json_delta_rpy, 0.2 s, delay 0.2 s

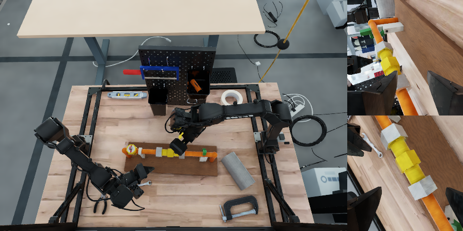R -38 -42 174, -26 37 -89, 72 -54 -43, 79. L -124 97 112, 44 -79 -42, -8 43 -90, 35. Camera -314 -31 1029, 45 2 -89, 0 -100 -3

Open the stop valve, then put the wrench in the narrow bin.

{"right": {"position": {"x": -3.2, "y": -9.2, "z": 6.3}, "rotation": {"roll": -4.6, "pitch": -1.9, "yaw": -2.4}, "grip": 1.00}, "left": {"position": {"x": -9.1, "y": 6.8, "z": -2.1}, "rotation": {"roll": 4.4, "pitch": -3.3, "yaw": -6.4}, "grip": 0.39}}
